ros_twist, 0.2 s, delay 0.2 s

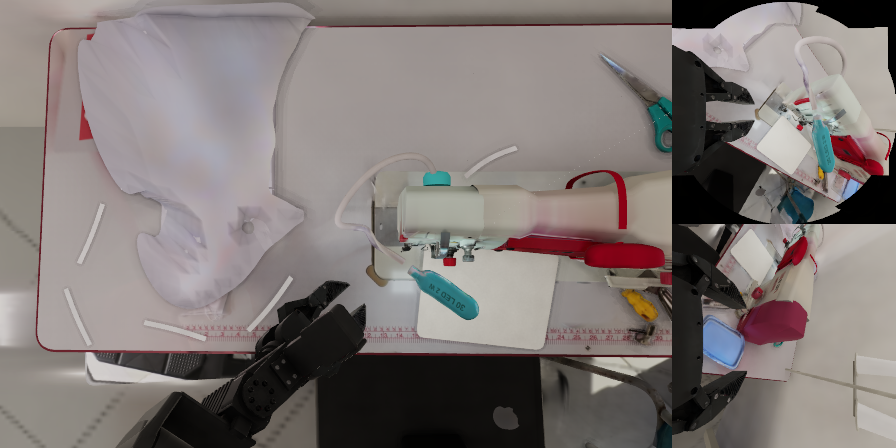R 262 -441 204, 74 32 -59, 38 -92 -2, 108. L 249 198 137, 38 -45 -81, -79 -62 -3, 32. Camera 301 194 850, 7 3 -100, 1 -100 -3

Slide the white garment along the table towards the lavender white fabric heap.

right_twist: {linear: {x: 0.000, y: 0.000, z: 0.000}, angular: {x: 0.00, y: 0.00, z: 0.00}}
right_gripper: {position: 0.108}
left_twist: {linear: {x: -0.016, y: -0.053, z: -0.024}, angular: {x: 0.07, y: 0.03, z: -0.26}}
left_gripper: {position: 0.032}
